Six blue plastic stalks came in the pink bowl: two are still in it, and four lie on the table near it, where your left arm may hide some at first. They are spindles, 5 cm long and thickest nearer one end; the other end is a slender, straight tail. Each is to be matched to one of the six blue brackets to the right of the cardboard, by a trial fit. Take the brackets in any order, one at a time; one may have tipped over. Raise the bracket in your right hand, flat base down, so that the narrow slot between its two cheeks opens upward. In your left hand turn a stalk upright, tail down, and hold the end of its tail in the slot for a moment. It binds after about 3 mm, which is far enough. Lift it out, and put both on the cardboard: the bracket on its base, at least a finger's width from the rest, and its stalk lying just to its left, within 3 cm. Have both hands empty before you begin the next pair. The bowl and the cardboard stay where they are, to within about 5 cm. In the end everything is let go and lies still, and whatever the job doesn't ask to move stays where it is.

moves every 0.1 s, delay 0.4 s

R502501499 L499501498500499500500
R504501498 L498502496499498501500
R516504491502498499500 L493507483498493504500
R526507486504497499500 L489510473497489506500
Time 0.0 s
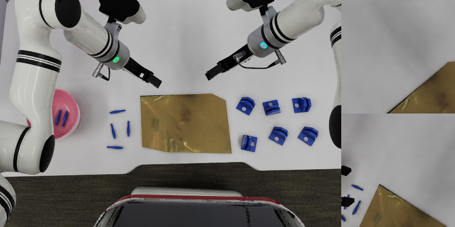C578 R522668317455589495576542550064e561591269 L477670313530595500582474448064e441598263

R541513476505496498500 L483517456495484509488e493524467
R551515471506495497500 L479521447494479511488e492525460
R559517467506495497500 L476523442495477512476
R561517467507495497500 L475522443497476512482
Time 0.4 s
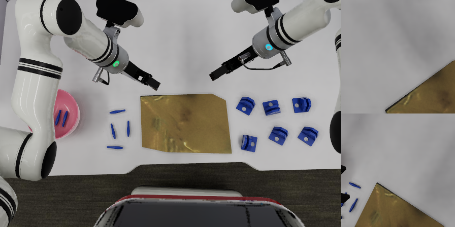C578 R526668316455589497575539553064e563594266 L475671310526596501586477455064e441601259

R562517467507495496493e535517458 L483518452498481509483
R563516467507495496493e536512458 L486514461498485507492e492508470
R566515469507496496491 L491508478499491504500e487503486
R567515469507496496495 L492505490500496502500
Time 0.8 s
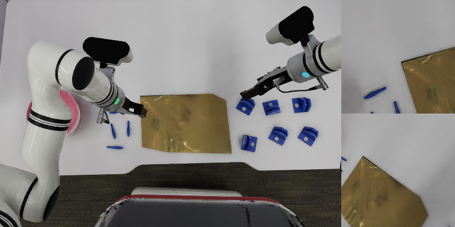C578 R546673306459591503571530564064e571605253 L466679290509600501598491484043e439611244

R564515469507495496493 L496502498
R565515468507496495495 L498501499
R562514468507496495495 Le484496509
R561513469507496495500 Le480495511
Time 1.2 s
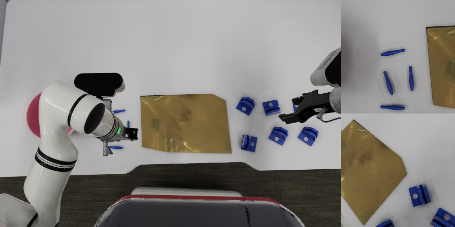C578 R570679293463592509565519573055e583609237 L461684277501600500600499502031e438614232

R549511475505497496500 L496499503
R539508481503498497500 L497499502
R522504490 L502500499
R514501494 Le482493512
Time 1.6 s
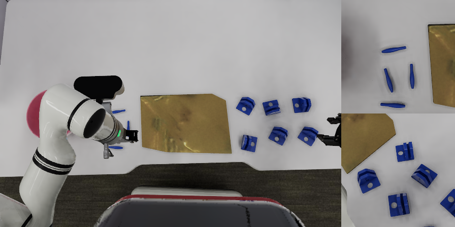C578 R594685282467593517559506581048e592608225 L461684276501600500600499503031e435614233

R505500499 Le482493512
R503500499 L495499502
hold
L502500497
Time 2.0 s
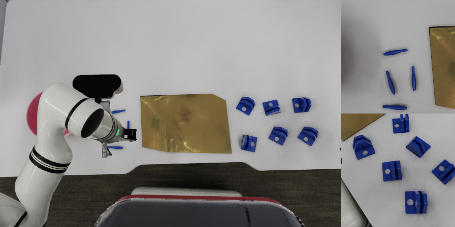C578 R606688275470593520556501583048e597606220 L461684277501600500600499503031e433613234

L502500498
hold
hold
hold
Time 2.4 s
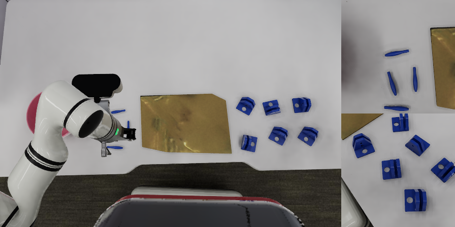C578 R607688274470593520557501582048e597605220 L460684277500600500600500503031e429612236

hold
hold
R497501502 L499503503
R494503503 L498505506
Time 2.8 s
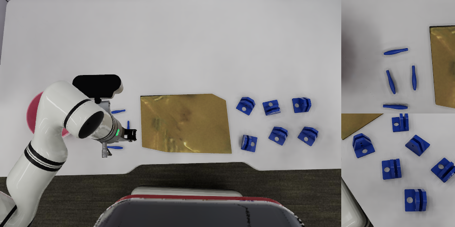C578 R607688274470593520557501582048e597606220 L461684277500600500600500503031e429612236

R482512508501501500500 L495517516499499501500
R473519513 L493527525e494491521
R469530514500501501500 L494537521e495492517
R473537514 L493543516501499500500
R478536510 L496540506
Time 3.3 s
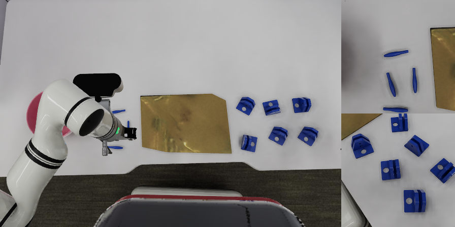C578 R606689275471593520557500582048e596606220 L460686279500600500600500503031e428611238

R483531509 L501534500
R490520506 L503521499
R493510504 L502511499e498496508
R497503502500500500467 L502504500e494494509
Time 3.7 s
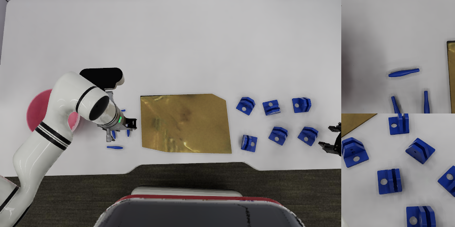C578 R597701280471593521559500581048e590609223 L458701286500600500600500504031e428609243

R497501501500500500467 L498500502
R497500500500500500464 L497500502
R498501499500500500480
R498501499500500500482
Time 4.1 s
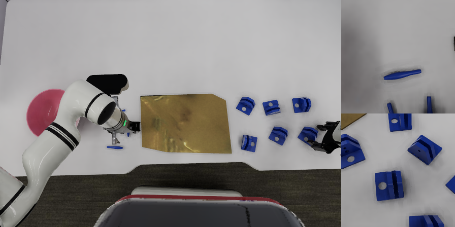C578 R594708282471593521559500581042e588610227 L459709286500600500600500504031e430609244

R498501499499499500482 Le497497504
R498501499499500500482 Le497497504
hold
hold
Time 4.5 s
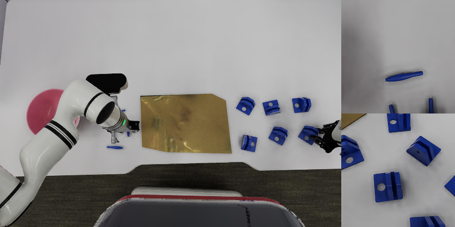C578 R594708283471593522559499581019e588610227 L458709286500600500600500504031e429609245

hold
hold
hold
hold
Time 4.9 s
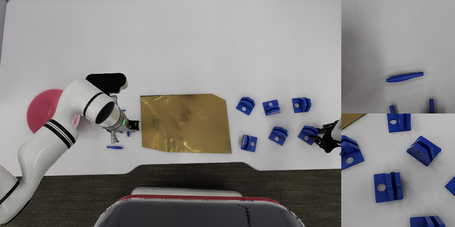C578 R594708283472593521559500581019e588610227 L458709287500600500600500504031e428608246

hold
hold
hold
hold
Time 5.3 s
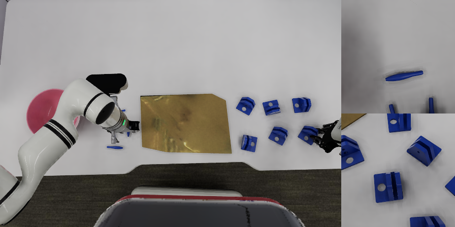C578 R594708283472594521559500581019e588610227 L458709286500600500600500504031e428608246

L500501500
L500502500
L501503499
L501502499e497496506
L502502500e496495507
L499501503
L499502502
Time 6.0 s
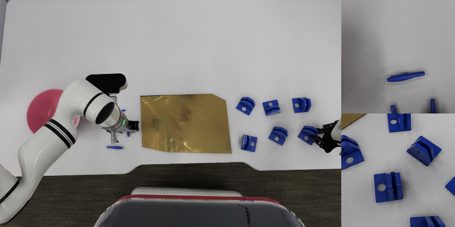C578 R594708283472594521559499581019e588610227 L458709286500600500600500505031e428608246

L500503500
L500503500
L502502499
L502502499
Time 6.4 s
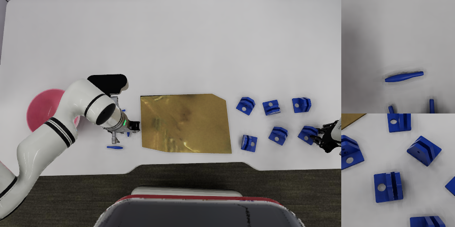C578 R594708283472594521559499581019e588610227 L458710286500600500600500504031e427607248

L502502499e498496506
L501502499e498496507
L500500500
hold
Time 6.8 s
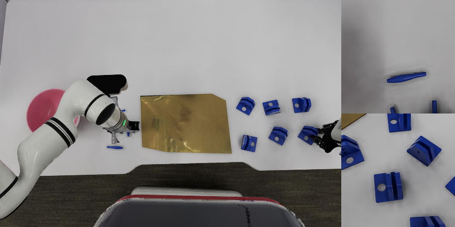C578 R594708283472594521559499581019e588610227 L458711286500600500600500505031e428607248

L500499500
hold
L500501499500500500486
L500503499500500500485
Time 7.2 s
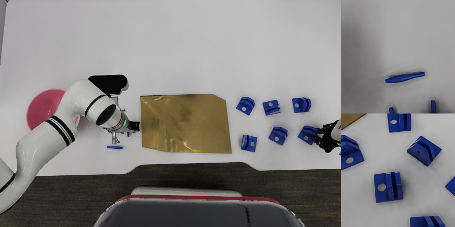C578 R594708283472594521559499581019e588610227 L458711286500600500600500504029e427606250

L500503499500500500475
L501502499500500500483
L501501499500501500493
L501501499500501500493
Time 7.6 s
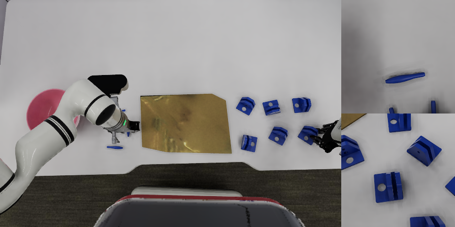C578 R594708283472594521559499581019e588610227 L458711287500600500600500504022e427606250

L501501499500500500493
hold
R499499499 L501498499
R499497499 L501495499
R499487499 L500480499
R501477500 L499468499
R496465500501498500490 L504449501498496495493
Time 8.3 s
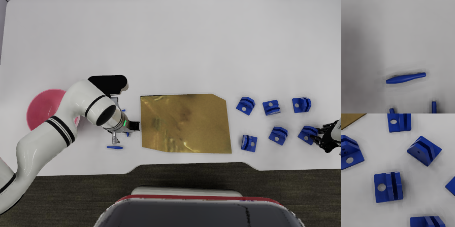C578 R594708283472594521559500581019e588610227 L458712287500600500600500505008e427606250

R491458499500496500490 L508436500497491491493
R477453500500492500490 L514428500495484485494
R466451501500489500490 L522426497492479479493
R454451501501486500490 L527425497488476476494
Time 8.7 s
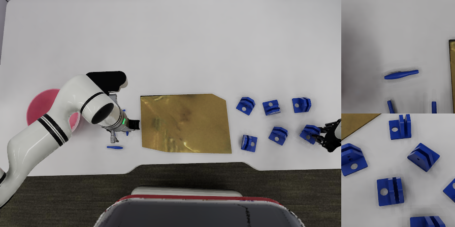C578 R593701283471593521559500581019e587610224 L460702286502600500600498506008e423604250

R449450502501483500490 L530426495484475474494
R444449503501482500490e503497519 L533428496482476473494
R445449505501482500490e506493528 L534431496482477473493
R449451505501482500490 L534445496480478474494e508512490
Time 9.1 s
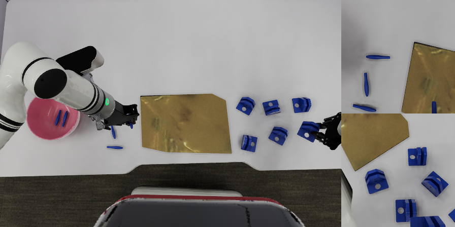C578 R583682282469594517549500587019e586611223 L468672287528596494591475533008e413599250

R448453505502482499490 L534458496479479474493e513519484
R445463505502481499490 L537476494476481473494
R443472505502481500490e492485541 L536487496476482472494
R443484504501482501490e493484536 L536496497475484472493
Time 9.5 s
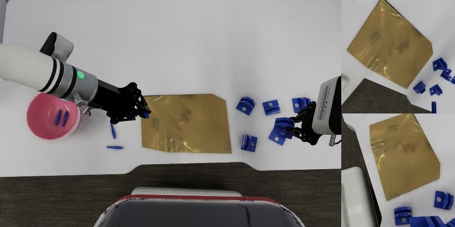C578 R560663283465593508527501596019e586610230 L482643286565575489559459569008e411598249

R449491507502483500490 L536499498475485471494
R453495506501485500490 L536500499477489473494
R454496504501486501490 L534500498480491476494
R467498503501490500490e494486520 L528499499487494483493
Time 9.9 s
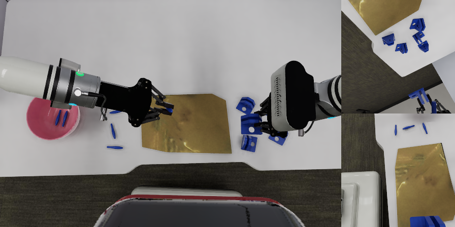C578 R537650283465594500501501600019e581606246 L496633285590543490524471593008e418606242

R478498502501494500490e503486516 L523499499492496489493
R494497505 L513499501497498495493e501500500
R499498504 L507499500e495499500
R500498502 L499500503
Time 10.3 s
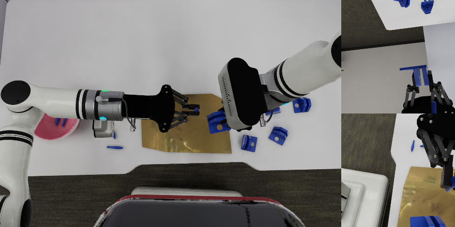C578 R519649284466594493481501598019e574602256 L509634284600508497504495600008e428612237

R500498502e506496503
Re506496503
R501499503
hold
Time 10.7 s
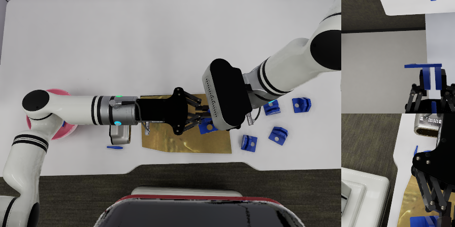C578 R516649285466594492477500597019e575599260 L514633284600501499501500600008e431612236

hold
hold
hold
hold
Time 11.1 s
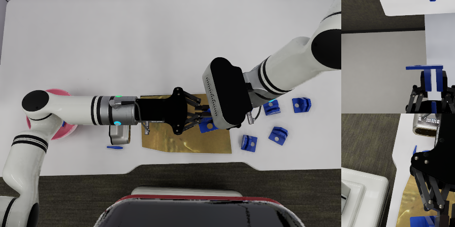C578 R516649285466594493478500597019e576598260 L514633284600501499501500600008e431612236

hold
hold
hold
L500501501
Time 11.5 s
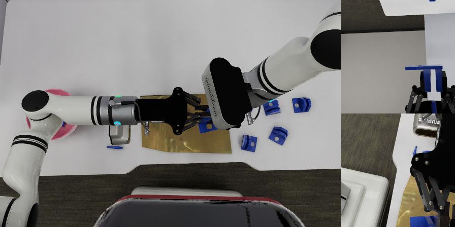C578 R516649285466594492477500597019e576598260 L514634284600501499501500600008e431612236

L500502501
L500503500
L500502500e492497503
L500502500e491497504
L498502503
L499503502
L501503500
